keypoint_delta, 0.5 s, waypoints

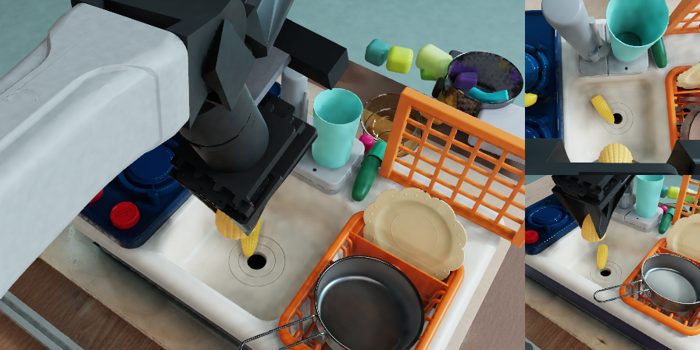R -29 457 285, 22 94 27, 78 0 -62, 34. Camera 552, 0 81 59, 100 0 0

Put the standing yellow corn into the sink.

R502564493529501479476501521
